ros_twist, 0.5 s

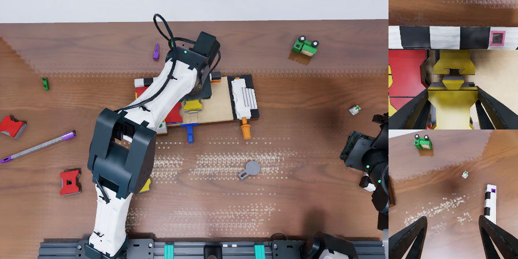R 247 -338 205, 67 -24 -70, -33 -94 1, 63. L 442 56 71, 25 4 -97, 11 -99 -1, 52. Camera 54 30 794, 35 2 -93, 0 -100 -2

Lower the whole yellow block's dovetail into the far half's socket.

right_twist: {linear: {x: 0.000, y: 0.000, z: 0.000}, angular: {x: 0.00, y: 0.00, z: 0.00}}
right_gripper: {position: 0.062}
left_twist: {linear: {x: 0.002, y: 0.000, z: -0.019}, angular: {x: 0.00, y: 0.00, z: 0.00}}
left_gripper: {position: 0.011}
